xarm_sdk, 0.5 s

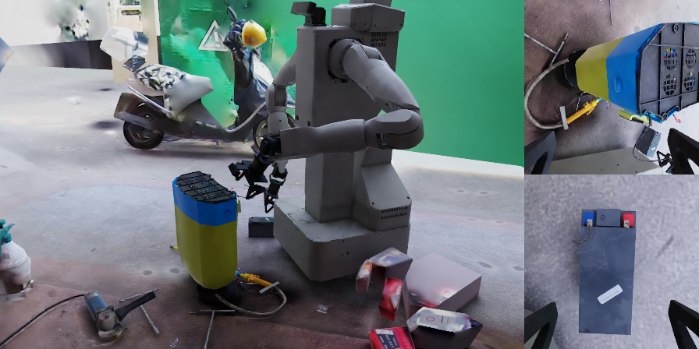R 175 -351 162, 32 -9 -94, -32 -95 -2, 90. L 490 271 551, 37 -43 -83, 13 -86 50, 90. Camera 942 1776 1176, -31 -89 -34, -94 33 0
right.set_servo_cartesian([175.4, -351.3, 162.4, -178.9, -19.6, -18.8])
right.set_gripper_position(849)
left.set_servo_cartesian([490.3, 271.4, 551.4, 148.7, -15.0, 17.6])
left.set_gripper_position(850)

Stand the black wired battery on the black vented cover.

right.set_servo_cartesian([168.9, -352.4, 147.8, -179.7, -20.0, -19.3])
right.set_gripper_position(841)
left.set_servo_cartesian([489.4, 271.2, 549.6, 149.1, -14.4, 17.3])
left.set_gripper_position(849)
